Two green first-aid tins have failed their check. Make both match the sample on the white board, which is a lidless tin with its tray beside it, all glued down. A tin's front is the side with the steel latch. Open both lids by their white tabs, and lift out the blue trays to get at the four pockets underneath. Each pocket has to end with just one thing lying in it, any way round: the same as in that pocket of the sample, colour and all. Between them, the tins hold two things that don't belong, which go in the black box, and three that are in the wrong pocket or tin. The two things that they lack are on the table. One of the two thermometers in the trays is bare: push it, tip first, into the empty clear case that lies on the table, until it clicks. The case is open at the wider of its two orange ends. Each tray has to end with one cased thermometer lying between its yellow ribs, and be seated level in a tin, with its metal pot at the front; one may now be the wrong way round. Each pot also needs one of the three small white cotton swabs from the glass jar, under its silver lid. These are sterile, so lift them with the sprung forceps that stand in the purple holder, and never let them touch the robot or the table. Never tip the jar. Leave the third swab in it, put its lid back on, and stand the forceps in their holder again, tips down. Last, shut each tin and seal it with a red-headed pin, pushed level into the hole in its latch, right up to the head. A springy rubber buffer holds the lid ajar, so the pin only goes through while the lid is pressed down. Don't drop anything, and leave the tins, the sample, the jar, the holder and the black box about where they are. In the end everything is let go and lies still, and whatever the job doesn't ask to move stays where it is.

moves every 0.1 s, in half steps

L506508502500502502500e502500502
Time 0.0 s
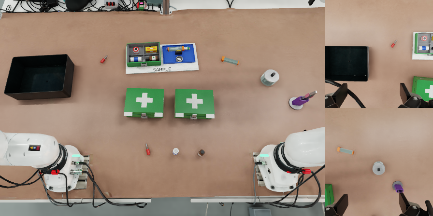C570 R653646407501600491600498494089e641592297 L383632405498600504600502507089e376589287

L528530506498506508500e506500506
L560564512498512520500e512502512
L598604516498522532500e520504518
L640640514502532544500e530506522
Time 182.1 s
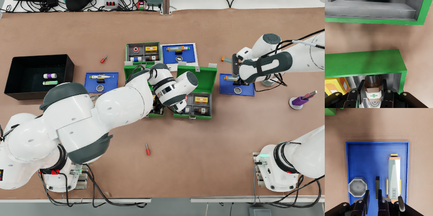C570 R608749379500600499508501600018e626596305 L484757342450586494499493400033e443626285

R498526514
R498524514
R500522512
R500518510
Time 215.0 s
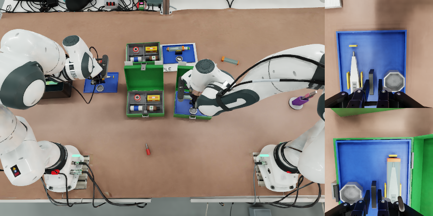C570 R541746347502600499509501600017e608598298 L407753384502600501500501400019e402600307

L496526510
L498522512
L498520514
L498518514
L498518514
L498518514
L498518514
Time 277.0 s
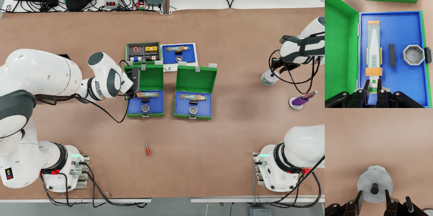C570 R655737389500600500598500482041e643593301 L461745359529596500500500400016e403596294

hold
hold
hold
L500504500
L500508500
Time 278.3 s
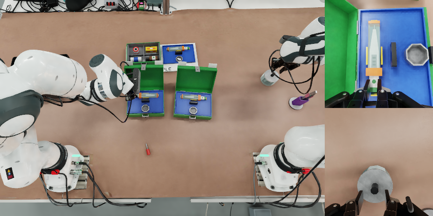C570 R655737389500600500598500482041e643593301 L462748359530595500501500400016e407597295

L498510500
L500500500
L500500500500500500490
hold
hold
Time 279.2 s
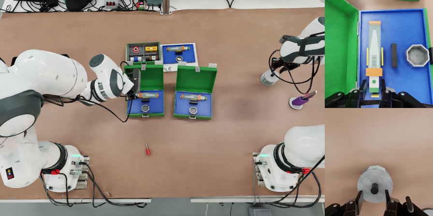C570 R655737389500600500598500482041e643593301 L462748359530595500501500400028e407597295

hold
hold
hold
R500506500500500500495
R500512500500500500495
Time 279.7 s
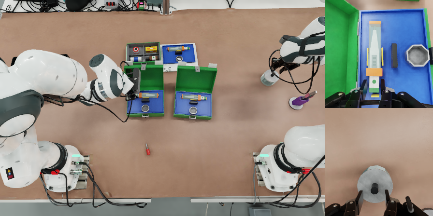C570 R655737389500600500598500482039e643593301 L462748359530595501501500400027e407597295

R500516500500500500495
R500522500
R500528500
R500530500
R500534500
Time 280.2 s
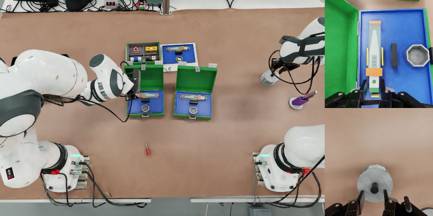C570 R655737388500600499598500482037e643593301 L462748359530595500501500400027e407597295

R500538504
R500540506
R502542508
R502542508
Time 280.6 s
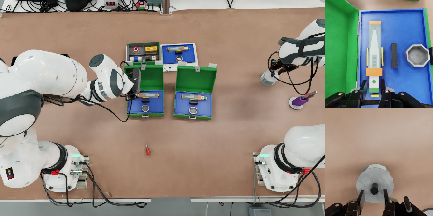C570 R655740388499600499598501482036e643594303 L462748359530595500501500400027e407597295

R502544508
R502542508
R504536508
R504530508
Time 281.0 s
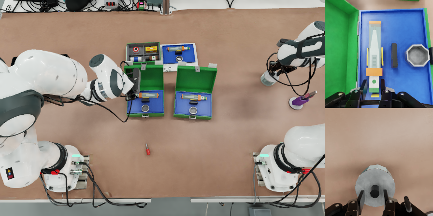C570 R655742388499600499598501482036e644595305 L462748359530595500501500400027e407597295

R504524508
R504522508
R504520508
R504520508
R504520508
R504520508
R504520508
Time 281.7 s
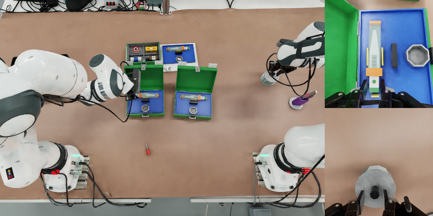C570 R655743388499600499598501482036e644595306 L462748359530595500501500400027e407597295

R504520506
R504518502
R502510500
R502504502
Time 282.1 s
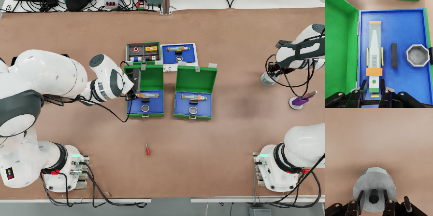C570 R655746388499600500598501482036e645596308 L462748359530595500501500400027e407597295

hold
hold
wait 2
R500498502500500498463
R500498502500500498463
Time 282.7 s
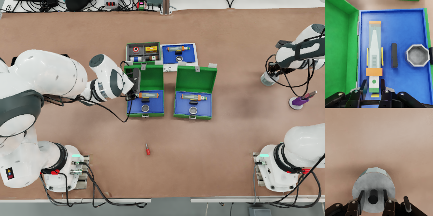C570 R655746389500600500598500482028e645596308 L462748359530595500501500400027e407597295

R498498502500500500464
R500498502500500500480
R500498500500500500483
R500498500500500500483
R500498500500500500483
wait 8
R500486500 L494482500500500500508
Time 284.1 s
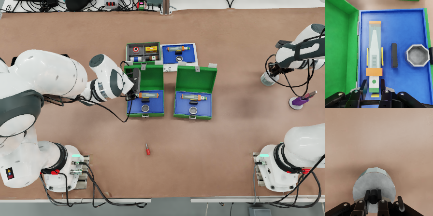C570 R655746389500600500598500482017e645596308 L462748359530595500501500400027e407597295

R500474500 L488466500500500500508
R500458500 L480444498500500500508
R500444500 L474422496
R514424504 L468410494498494498500
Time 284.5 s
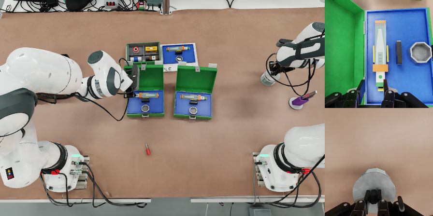C570 R655744389500600500598500482017e644595306 L460745362529596502500502400035e404596295

R526410508 L464406490496492496500
R568428524 L460408488494490496500
R604452540 L458412488494488496500
R626490548 L438396508494478496500
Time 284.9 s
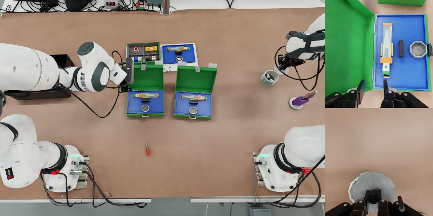C570 R665733393502600502598498481017e645594302 L455732365528596504506503400035e388591291

R636520554 L418380528494468498500
R600572546496498504490 L392416558494456498500
R562616536494498506490 L374458578496448498500
R526626528496496506490 L368512590496444500500
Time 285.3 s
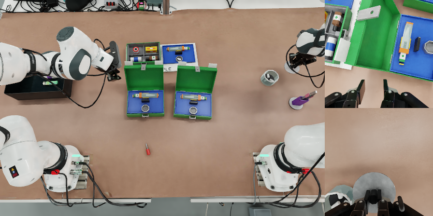C570 R680737397503600501598497481017e650597309 L443720374529595509524501403035e374589287

R506620524498496506490 L370552598496442504500
R502588520500498506490 L386570612496440506500
R502558518 L396578628496440508500
R502530518 L404580648498444510500
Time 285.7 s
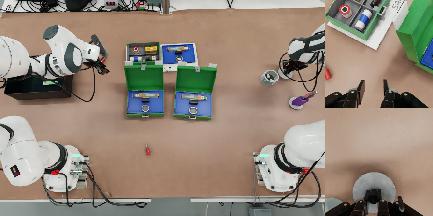C570 R681754398502600499598498481017e653605321 L421728390527595515555498417035e381591294

R500516516 L408580664498444512500
R500508514 L414580672498446512500
R500508512 L422580672496446510500
R498508510 L446582638496460506500
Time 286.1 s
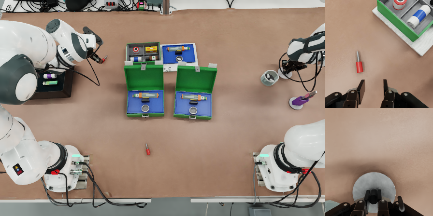C570 R681755399502600499598498481017e654606322 L407738412518596522576500435035e398600309

R498508510 L466584608496470504500e560586602
R498508510 L488568566496482502500
R498508510 L502550538496488500500
R498508510 L506526524498492498500
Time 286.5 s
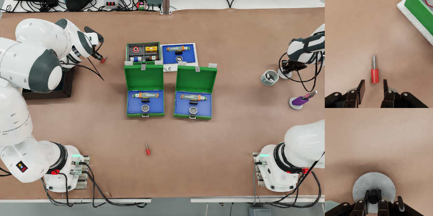C570 R681756399502600499598498482017e654606322 L404750421514597521581501442035e404609320

R500508510 L508512518500494498500
R500506508 L508504514
R500504506 L506500512
L502500512
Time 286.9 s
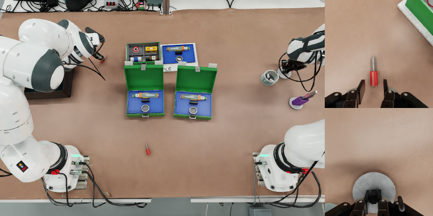C570 R681756400501600500598499482017e654606323 L404751421514597521582500443035e405610322

L502500512
L502500512
L502500512
L502500512
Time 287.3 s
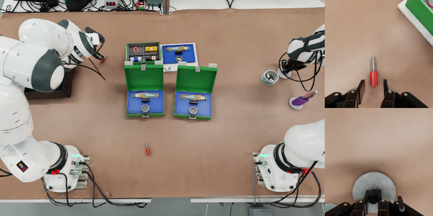C570 R681756400500600500598500482017e655607323 L404751421514597521582500443035e405611322

L500500512
L500500508
L500500504
hold
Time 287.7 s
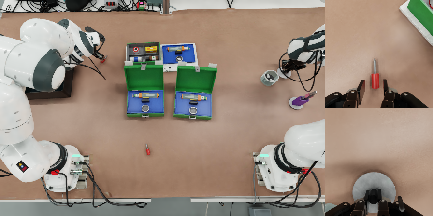C570 R681756400500600500598500482017e655607323 L404751423514597521582501443035e405611322

hold
hold
R500498500500500500522
R500498502500500500522
R500498502500500500522
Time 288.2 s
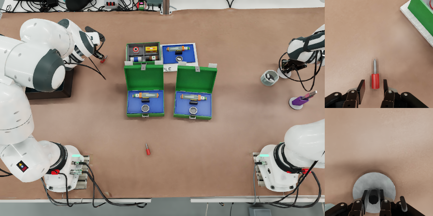C570 R681756400500600500598500482031e655607323 L405751423514597521583500444035e405611322

R500498500500500500515
hold
hold
hold
R500484498498500500510
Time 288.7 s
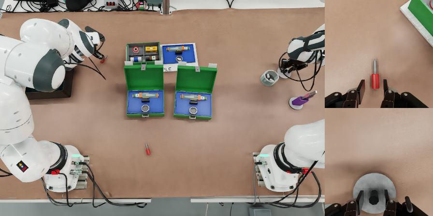C570 R681756401500600500598500482039e655606323 L405751423514597521583500444035e405611322

R500468498498500500510
R500446496498500500509
R498428492
R500400468
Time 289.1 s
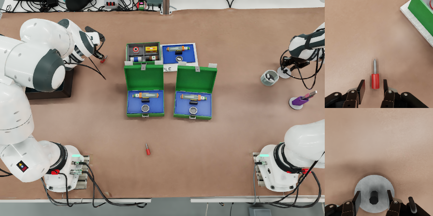C570 R682752402500600501598500482049e654605321 L405751423514597521583500444035e405611322

R500378446
R504368404
R508366366
R508370338
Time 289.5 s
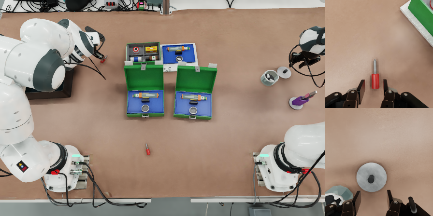C570 R684736395500600500598500482049e650597308 L405751423514597521583500444035e405611322

R506374324
R502378322
R500380324
R500396322
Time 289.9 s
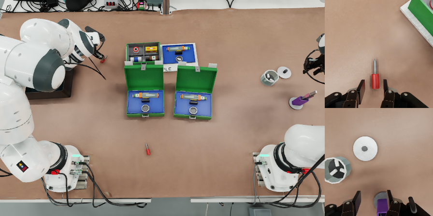C570 R687719374498600500598501481049e643590284 L405751423514597521583500444035e405611322

R504410318
R504454342
R500490370
R496518412
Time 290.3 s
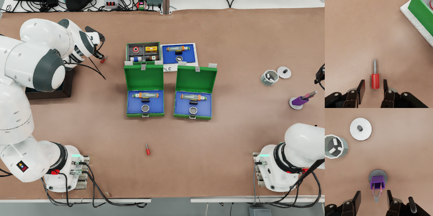C570 R688712356498600501598502481049e636589264 L405751423514597521583500444035e405611322

R494532444498496496500
R498530468498496496500
R502524478498496494500
R506516482498498494500
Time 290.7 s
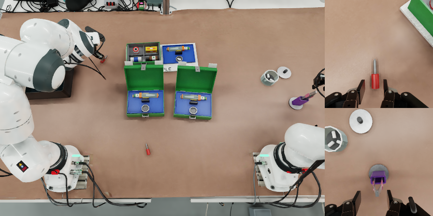C570 R687715352498600500598502482049e635590262 L405751423514597521583500444035e405611322

R506514484498498494500
R506512486
R506512486
R506512486
R506510486
R506510486
R508510486
R508510486
R508510486
R506510486
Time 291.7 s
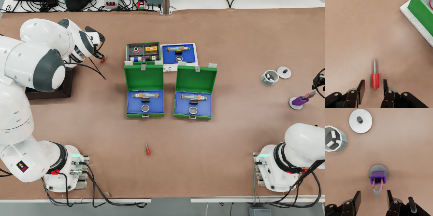C570 R687715352498600500598502482049e635590262 L405751423514597521583500444035e405611322

R506510486
R504510488
R504508490
R504506492
R502506492
R502506492
R502506492
R502506492
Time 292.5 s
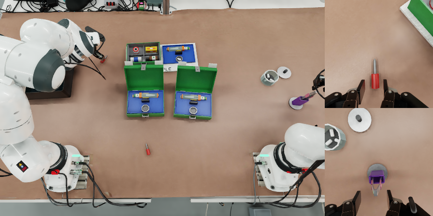C570 R687716351499600500598501483049e635590262 L405751423514597521583500444035e405611322

R502506492
R500506494
R498504496
hold
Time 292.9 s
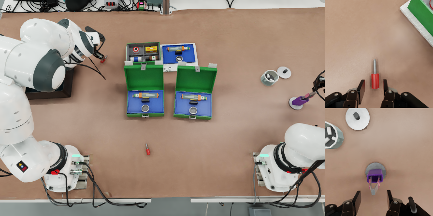C570 R688717350500600499599500483049e636590262 L405751423514597521583500444035e405611322

R496498502
R496498502
R496498502
R498498502
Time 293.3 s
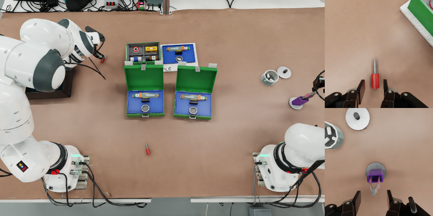C570 R688717350500600499599500483049e636590262 L405751423514597521583500444035e405611322

hold
hold
hold
hold
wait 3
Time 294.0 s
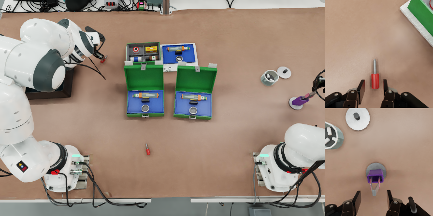C570 R688717350500600499598500482049e636590261 L405751423514597521583500444035e405611322

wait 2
R500504500502498500500
R500510500502494500500
R498516498500492500500
R498520496500490502500
R498522498500490502500
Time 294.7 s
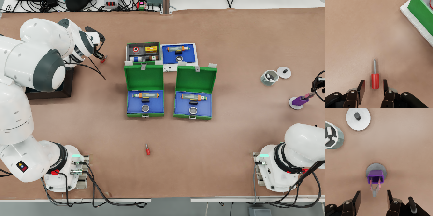C570 R687718350501600500599499484049e636590261 L405751423514597521583500444035e405611322

R502524498500490502500
R502526500498492502500
R502528500498494502500
R502530500
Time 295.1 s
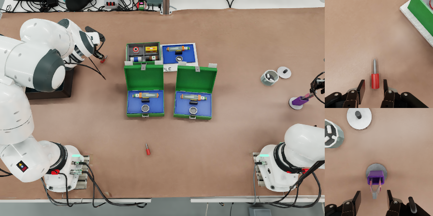C570 R687720350501600500599500486049e637589263 L405751423514597521583500444035e405611322

R502528500
R502528500
R502528500
R502528500
